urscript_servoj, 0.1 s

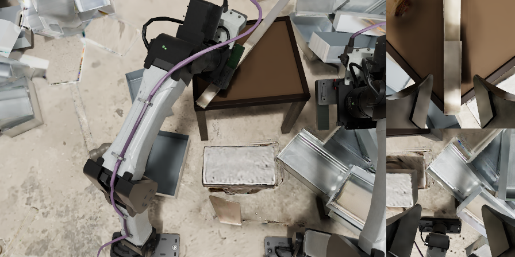R joints -11 82 102 -84 -6 -12, 268 -262 299, 45 1 -89, 4 -100 0, 87. L joints -26 110 126 -66 5 7, 404 5 301, 54 -37 -76, -57 -82 -1, 58. Camera -9 -3 884, 40 10 -91, 4 -99 -10
servoj([-0.1877, 1.4368, 1.7853, -1.4644, -0.1027, -0.2114]) # right
rq_move(0) # right
servoj([-0.4557, 1.9152, 2.2058, -1.1560, 0.0898, 0.1152]) # left
rq_move(84) # left

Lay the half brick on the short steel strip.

servoj([-0.1152, 1.2801, 1.5909, -1.3486, -0.1617, -0.2841]) # right
servoj([-0.4412, 1.9944, 2.4163, -1.3408, 0.0912, 0.1175]) # left
